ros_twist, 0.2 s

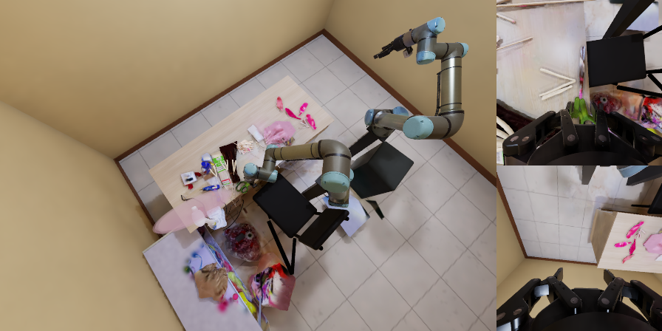R 374 -355 435, 49 0 -87, -1 100 0, 87. L 395 734 33, 0 0 -100, -98 17 0, 46. Camera 166 965 1449, 22 -21 -95, -69 -73 0

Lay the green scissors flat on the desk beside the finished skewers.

right_twist: {linear: {x: 0.000, y: 0.000, z: 0.000}, angular: {x: 0.00, y: 0.00, z: 0.00}}
right_gripper: {position: 0.087}
left_twist: {linear: {x: 0.003, y: 0.001, z: 0.240}, angular: {x: 0.00, y: 0.00, z: 0.00}}
left_gripper: {position: 0.046}
